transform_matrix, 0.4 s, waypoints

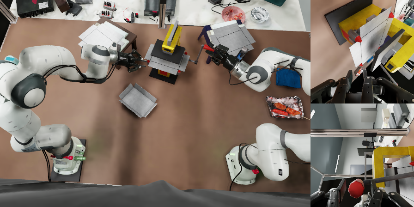R 530 -258 367, 62 79 -1, -1 -1 -100, 53. L 488 98 245, 14 -88 -46, 72 -23 65, 26. Camera -145 14 1286, 35 0 -94, 5 -100 2
right matrix: 0.785 -0.006 0.619 0.530 -0.619 -0.006 0.785 -0.258 -0.001 -1.000 -0.008 0.367; gripper: 0.053
left matrix: 0.680 0.720 0.137 0.488 0.420 -0.231 -0.877 0.098 -0.601 0.654 -0.460 0.245; gripper: 0.026

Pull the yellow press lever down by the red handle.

right matrix: 0.785 0.003 0.619 0.529 -0.619 -0.006 0.785 -0.257 0.006 -1.000 -0.003 0.369
left matrix: 0.680 0.720 0.136 0.488 0.419 -0.230 -0.878 0.098 -0.602 0.654 -0.459 0.246
